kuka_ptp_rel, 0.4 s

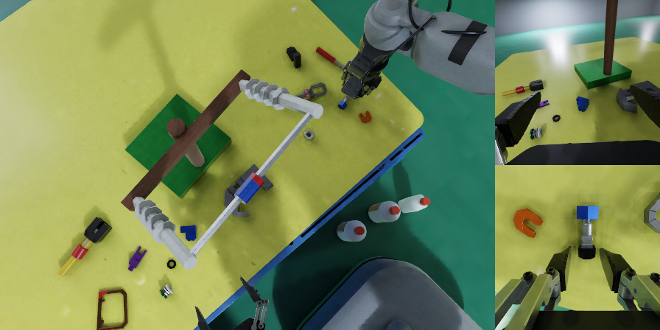R joints 7 47 -54 52 -6 3 -76, 560 -375 14, -4 0 -100, 97 22 -4, 38. L joints 100 -63 -26 -128 -19 7 -9, 425 208 176, 96 -14 -24, -15 -99 -2, 100. Camera 463 91 957, 14 -13 -98, -67 -74 0

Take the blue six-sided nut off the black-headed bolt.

R: PTP_REL {A1 0.07, A2 0.12, A3 -0.09, A4 -0.13, A5 0.05, A6 -0.03, A7 -0.03}
R: GRIP(0.0)
